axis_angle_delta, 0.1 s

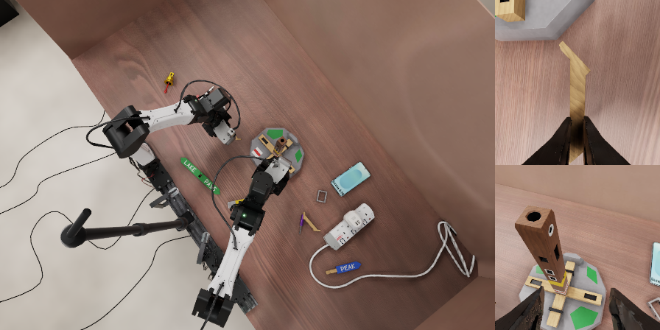R 366 -49 247, 79 29 -54, 34 -94 -1, 48. L 315 183 57, 28 -36 -89, -96 -12 -25, 10. Camera 181 -132 1406, 8 12 -99, 81 -58 0

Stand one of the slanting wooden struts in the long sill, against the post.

right position: 0.1 -0.1 2.1; rotation: 0.88 -0.41 0.25 2.8
left position: 0.5 -4.7 2.1; rotation: -0.33 -0.56 -0.76 14.7; gripper: 0.0
